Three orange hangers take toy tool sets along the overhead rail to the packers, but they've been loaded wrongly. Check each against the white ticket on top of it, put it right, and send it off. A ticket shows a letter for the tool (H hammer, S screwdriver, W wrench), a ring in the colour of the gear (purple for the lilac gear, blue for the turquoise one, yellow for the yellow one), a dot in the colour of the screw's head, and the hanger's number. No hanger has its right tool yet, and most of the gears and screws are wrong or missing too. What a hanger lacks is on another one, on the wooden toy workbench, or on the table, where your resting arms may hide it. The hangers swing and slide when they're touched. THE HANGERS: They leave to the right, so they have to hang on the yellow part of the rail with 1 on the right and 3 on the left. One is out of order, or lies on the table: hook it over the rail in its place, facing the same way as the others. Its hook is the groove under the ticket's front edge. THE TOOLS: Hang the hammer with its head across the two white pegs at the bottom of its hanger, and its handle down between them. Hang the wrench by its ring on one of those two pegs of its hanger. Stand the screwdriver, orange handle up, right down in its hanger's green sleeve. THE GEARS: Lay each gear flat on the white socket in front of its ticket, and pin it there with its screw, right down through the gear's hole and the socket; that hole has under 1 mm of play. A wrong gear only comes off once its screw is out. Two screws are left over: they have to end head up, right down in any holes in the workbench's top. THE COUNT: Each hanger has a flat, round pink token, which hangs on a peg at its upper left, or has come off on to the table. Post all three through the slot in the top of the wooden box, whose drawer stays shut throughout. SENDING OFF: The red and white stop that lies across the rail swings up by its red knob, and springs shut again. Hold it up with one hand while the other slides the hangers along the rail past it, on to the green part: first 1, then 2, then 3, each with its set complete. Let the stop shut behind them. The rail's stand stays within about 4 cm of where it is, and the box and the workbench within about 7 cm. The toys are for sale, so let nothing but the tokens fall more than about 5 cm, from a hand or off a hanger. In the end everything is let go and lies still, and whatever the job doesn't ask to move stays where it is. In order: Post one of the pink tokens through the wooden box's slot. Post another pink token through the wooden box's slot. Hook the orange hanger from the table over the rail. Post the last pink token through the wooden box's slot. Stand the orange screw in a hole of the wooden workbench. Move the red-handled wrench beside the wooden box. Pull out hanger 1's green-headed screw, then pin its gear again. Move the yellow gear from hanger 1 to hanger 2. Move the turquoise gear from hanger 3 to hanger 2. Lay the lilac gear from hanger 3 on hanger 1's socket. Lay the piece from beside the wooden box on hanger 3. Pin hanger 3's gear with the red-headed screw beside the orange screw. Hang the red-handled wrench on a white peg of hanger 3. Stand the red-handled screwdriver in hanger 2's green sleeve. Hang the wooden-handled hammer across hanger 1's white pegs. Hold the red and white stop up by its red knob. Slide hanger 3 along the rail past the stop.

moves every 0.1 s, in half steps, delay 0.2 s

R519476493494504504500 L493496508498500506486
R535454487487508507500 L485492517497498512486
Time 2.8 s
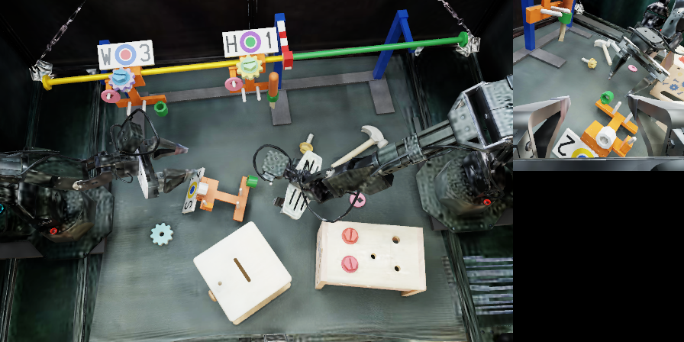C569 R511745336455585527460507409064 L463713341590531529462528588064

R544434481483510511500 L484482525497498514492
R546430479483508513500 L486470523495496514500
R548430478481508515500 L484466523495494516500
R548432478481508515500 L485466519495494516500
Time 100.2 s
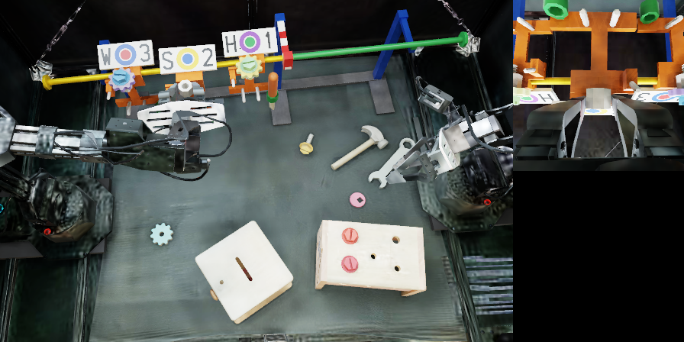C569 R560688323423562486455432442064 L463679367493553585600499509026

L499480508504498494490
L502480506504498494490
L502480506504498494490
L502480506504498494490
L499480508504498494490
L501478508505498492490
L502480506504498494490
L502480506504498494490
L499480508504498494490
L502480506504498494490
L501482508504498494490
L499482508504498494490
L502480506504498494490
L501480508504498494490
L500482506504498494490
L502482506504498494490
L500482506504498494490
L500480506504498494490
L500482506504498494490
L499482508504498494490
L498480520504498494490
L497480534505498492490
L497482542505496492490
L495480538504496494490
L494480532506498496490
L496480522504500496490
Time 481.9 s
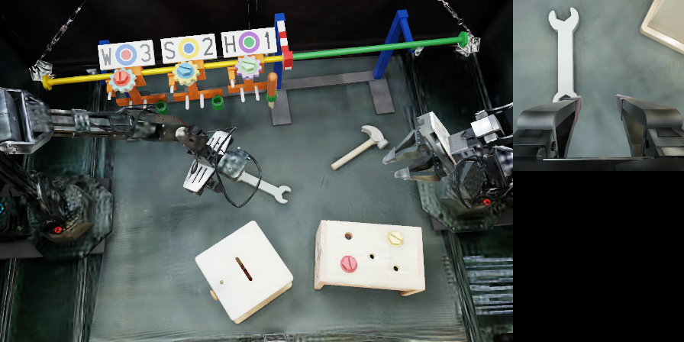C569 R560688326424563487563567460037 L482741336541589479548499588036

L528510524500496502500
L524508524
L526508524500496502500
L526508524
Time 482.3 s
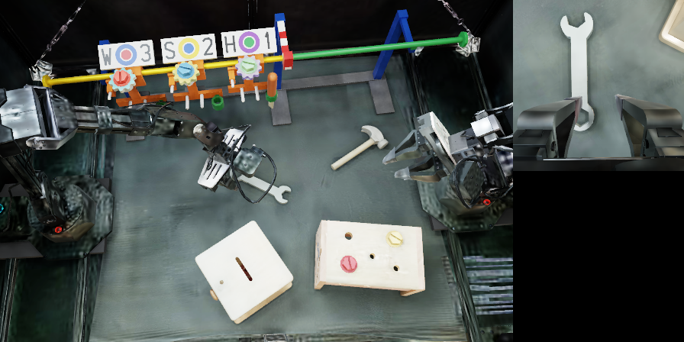C569 R560688326424563487563567460037 L488743339539590479547500588036

L517504519
L513506515
L511506513
L509510509
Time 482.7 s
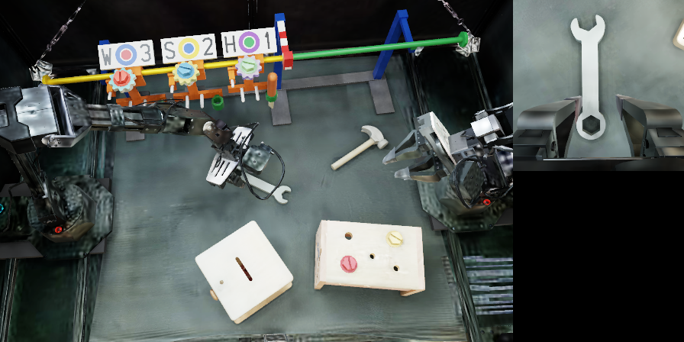C569 R560688326424563487563567460037 L491746341538590479547501588036

L511508509
L512510507502496500500
L514506507
L510502505
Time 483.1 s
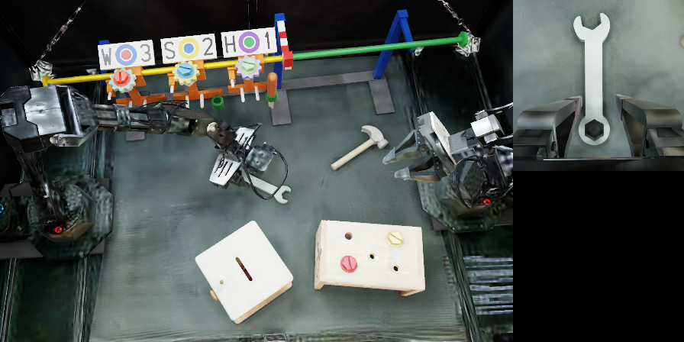C569 R560688326424563487563567460037 L492748342538590479546501589036

L508496503
L504494500
L504494500
L504496500
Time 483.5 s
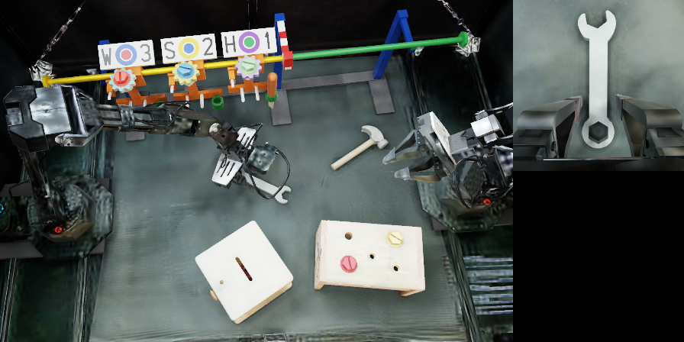C569 R560688326424563487563567460037 L493749343538591480545501589036

L506494502
L504494500
L504494500
L504494500
L504492500
L504494500
L504494500
L506492500
L504494498
L504494500
L504492500
L504494500
L502496500
L502496500
L502496502
hold
hold
L502496500
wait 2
L500502502
L500508500
L498510502
L498518500
L494522498
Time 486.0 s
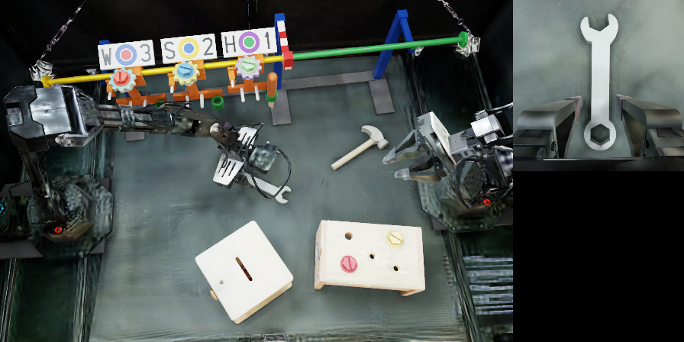C569 R560688326424563487563567460037 L494749343539590481544500590036

L494524500
L492526499
L490528497
L488524499
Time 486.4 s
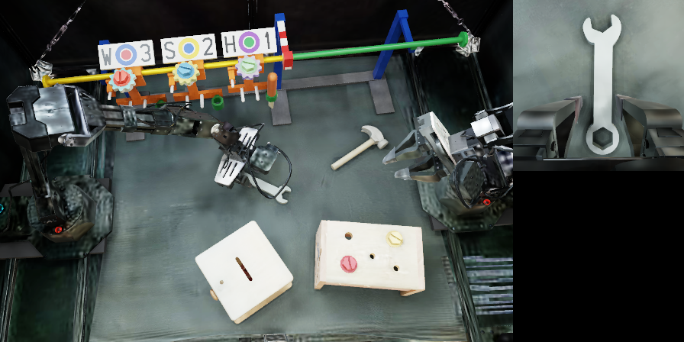C569 R560688326424563487563567460037 L495750343540590481544499590036

L486528495
L488528497
L486528497
L500500500500500500500
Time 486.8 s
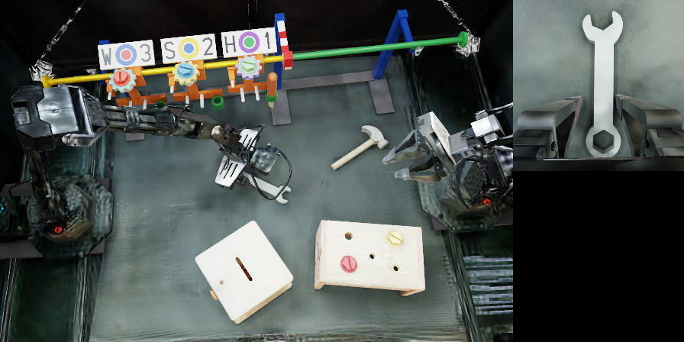C569 R560688326424563487563567460037 L495752344540590481544499590036

L500500500
hold
hold
hold
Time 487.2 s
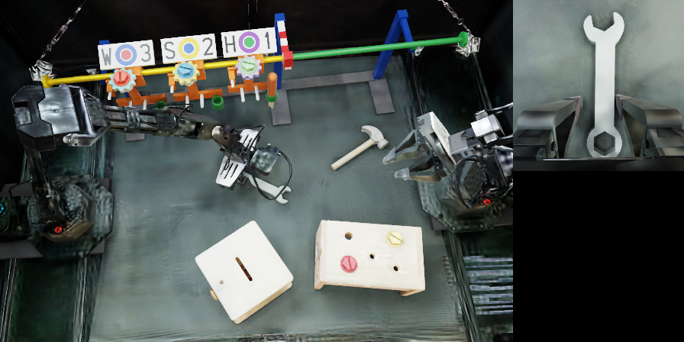C569 R560688326424563487563567460037 L495752344540590482544498590036

hold
L500502498500500500463
L500502498500500500463
L500500500500500498477
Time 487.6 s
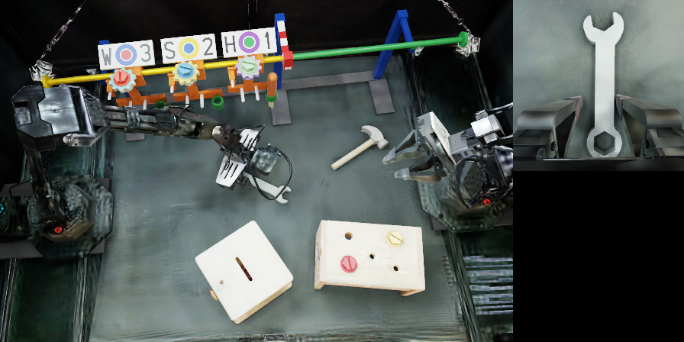C569 R560688326424563487563567460037 L495752343540590481545499590023

L500502502500500498480
L498502502500500500480
L494504500500500502480
L496502500
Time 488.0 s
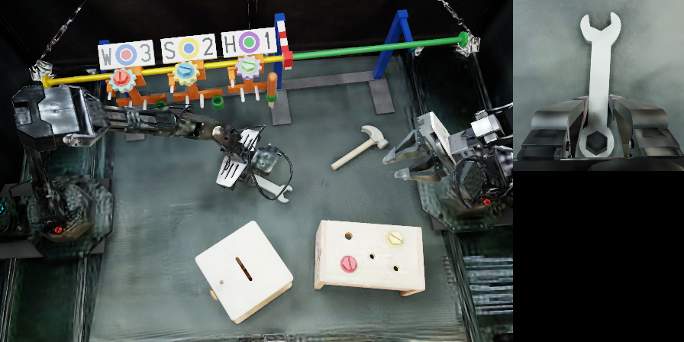C569 R560688326424563487563567460037 L496752343541589481544498590021

hold
hold
hold
hold
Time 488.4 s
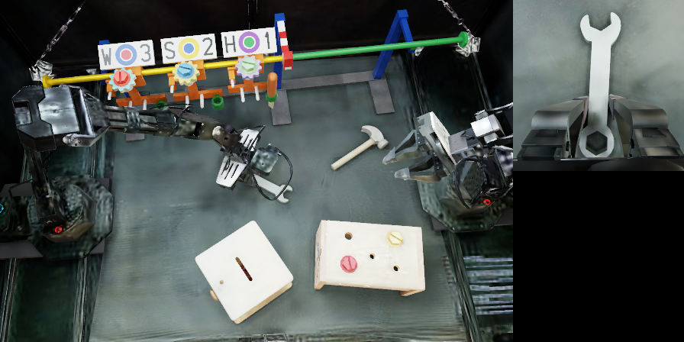C569 R560688326424563487563567460037 L496752343541589481544498590020

L496504500
hold
L498482500
L498462500
L498440502502502498490
L500424504506504498490
L479434506518514505490
L459444509527522512490
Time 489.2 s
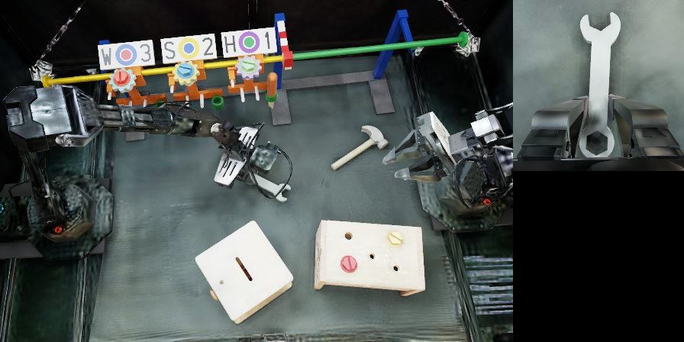C569 R560688326424563487563567460037 L494745343539590481544500590020

L447458510533526517490
L443466512535526519490
L437472513537524521490
L431476515536522523490
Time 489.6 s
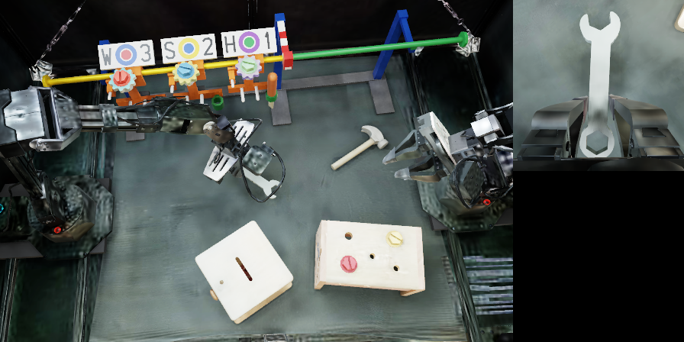C569 R560688326424563487563567460037 L487737345528596493557489582020

L429474513536522523490
L427472515534520525490
L427474513534520525490
L427476513536520527490
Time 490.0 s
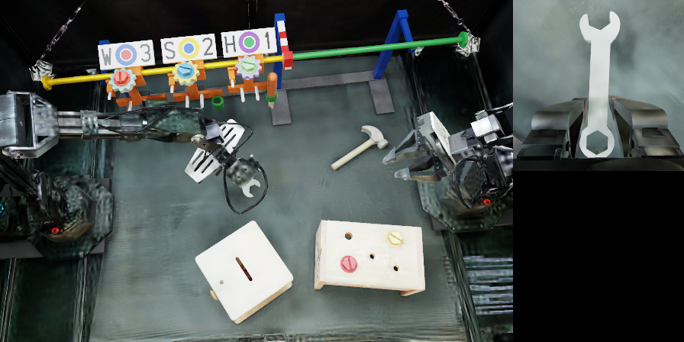C569 R560688326424563487563567460037 L475733347515598510569482570020

L427476513536520525490
L427476515536520525490
L429474517536520525490
L431476517536520525490
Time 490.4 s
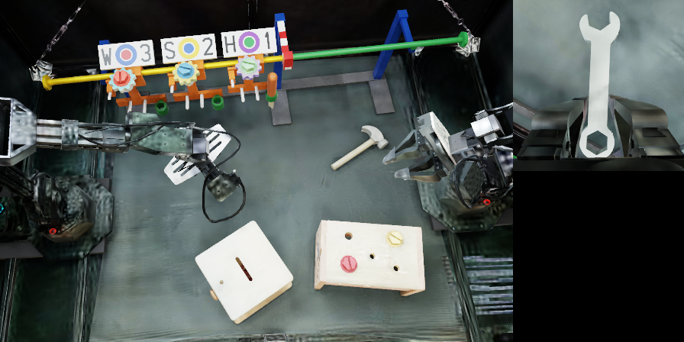C569 R560688326424563487563567460037 L463728349503595530579480557020

L432476519538520525490
L432476521538520525490
L432476521538518525490
L432474521538518525490
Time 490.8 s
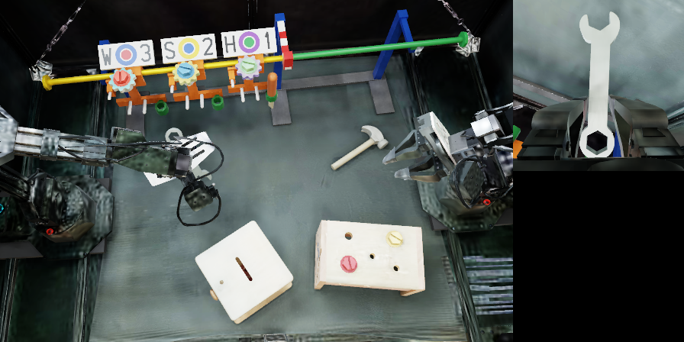C569 R560688326424563487563567460037 L452723352495586550589481542020

L434476519540518525490
L437476517540518525490
L437478515538518527490
L439480515538520527490
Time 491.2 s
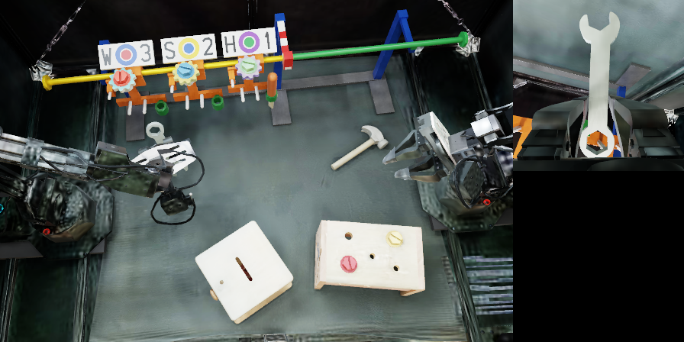C569 R560688326424563487563567460037 L441718355490572569595485529020

L444480520540518527490
L450482520538518525490
L465486515527512520490
L476498520519508513490
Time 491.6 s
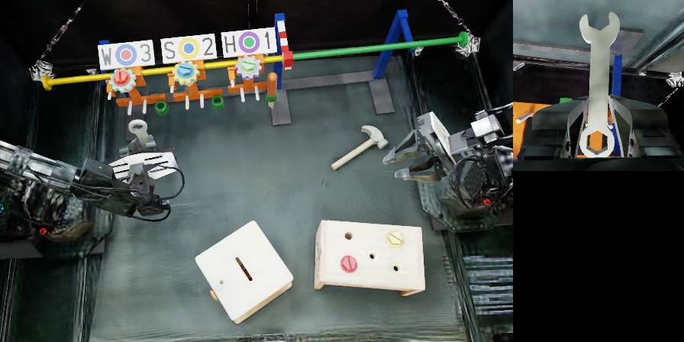C569 R560688326424563487563567460037 L432714357490554584599494516020

L482508525513506511490
L484512525511504509490
L486510523509502509490
L486512523509502509490
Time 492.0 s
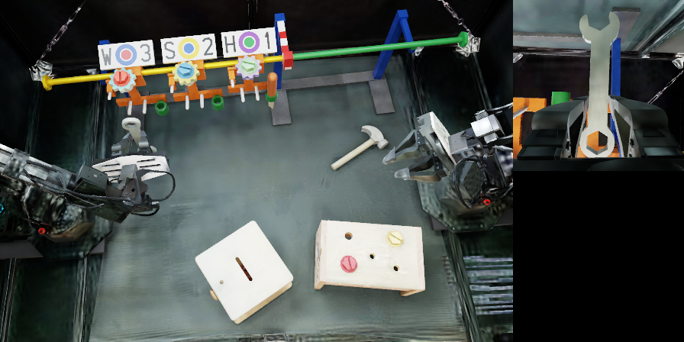C569 R560688326424563487563567460037 L430714359492547588599497511020

L486512523507502509490
L484512523507500509490
L486510521507500509490
L487510515507500509490
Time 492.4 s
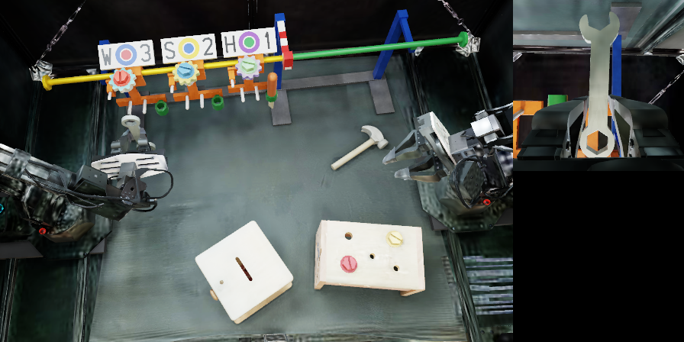C569 R560688326424563487563567460037 L429715362492545589600498509020

L489508511506500506490
L491506507504500506490
L491504507504500506490
L491504507504500506490
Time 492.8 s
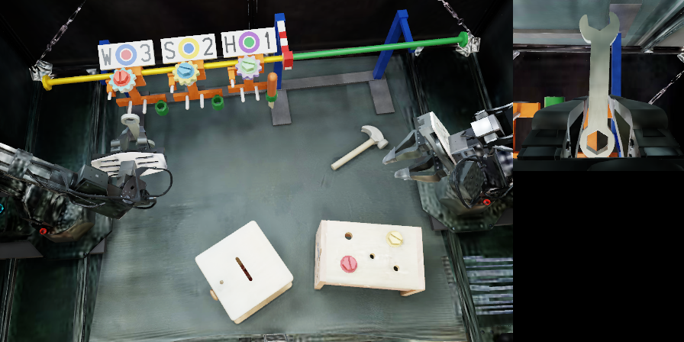C569 R560688326424563487563567460037 L428716363492543590600499509020

L491504507504498506490
L492504505504500506490
L492504505504500506490
L491504507504498506490
L491504507504498506490
L492504505504500506490
L491504507504500506490
L491504507504498506490
L492502505504498506490
L491504507504500506490
L491504507504498506490
L494504506504500506490
L491504507504498506490
L492504505504498506490
L493502508
L492504505504498506490
L491502507
L492502505
L494504506
L491504507
L489508517506500500490
L484516529508500497490
L483518539508500501490
L485516541506500504490
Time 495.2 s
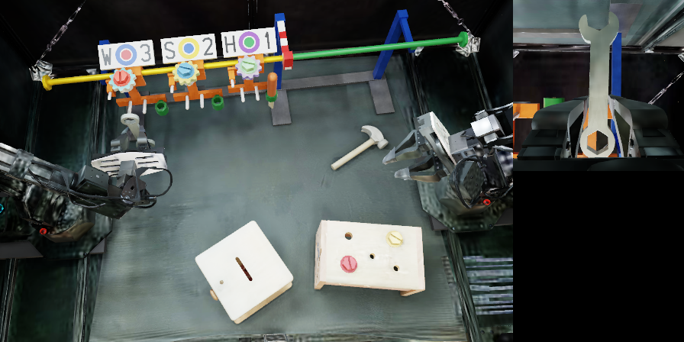C569 R560688326424563487563567460037 L428717365493542591600496509020

L487510533504498506490
L488510527502498506490
L490512525501500508490
L488510525503500508490
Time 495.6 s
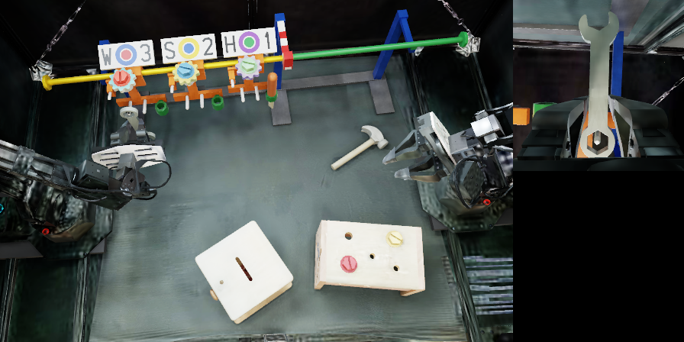C569 R560688326424563487563567460037 L427718370494541591599495509020

L488510523503500508490
L489508517503500508490
L489512515501500508490
L489518513501500508490
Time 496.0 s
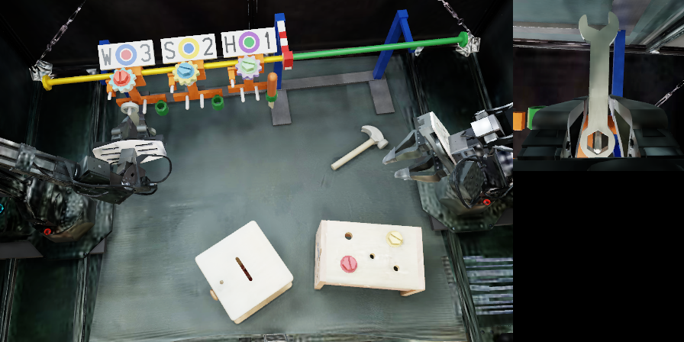C569 R560688326424563487563567460037 L427719373494541591599495509020

L489520513502500506490
L489514509502498506490
L487510507502498506490
L488508505501498508490
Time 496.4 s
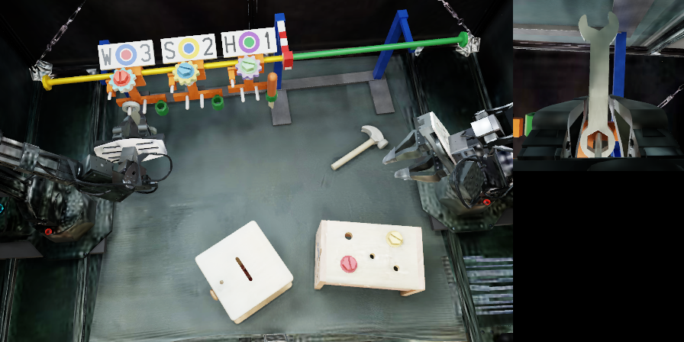C569 R560688326424563487563567460037 L427720374494541591599495509020

L490506505502500506490
L488506505502500506490
L488506505502500506490
L488506505502498506490
L490506505502498506490
L490506505502498506490
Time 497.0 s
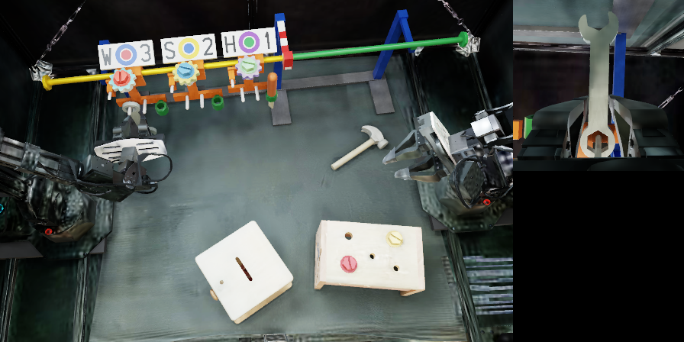C569 R560688326424563487563567460037 L426721374494541591600496509020

L490504505502500506490
L490504505504498506490
L490504505504498506490
L490506505502498506490
L490506503502500506490
L490506505502500506490
L490504505502500506490
L490504505502500506490
L488504505502498506490
L488504505502498506490
L490504505502498506490
L490504505502500506490
L490504505502500506490
L490504505501500508490
L488504505502498506490
L490504505502498506490
L490504505502498506514
L490504505502498506513
L488504505504500506510
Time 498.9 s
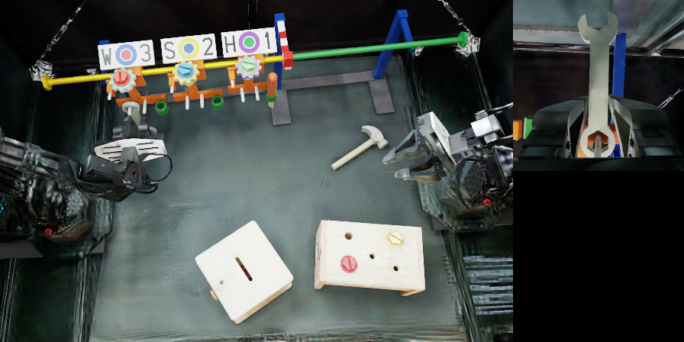C569 R560688326424563487563567460037 L426721374494541591599495509021

L490504505502498506500
L490504505502500506500
L490504505502498506500
L490504505502498506500
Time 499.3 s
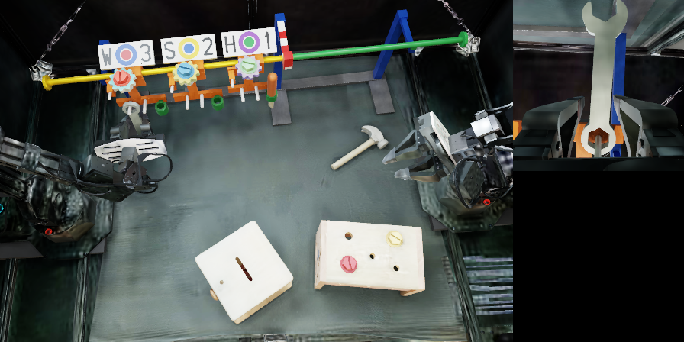C569 R560688326424563487563567460037 L426721374494541591599495509031

L490504505502498506500
L490504505501500508500
L490504505502500506500
L488504505502498506500
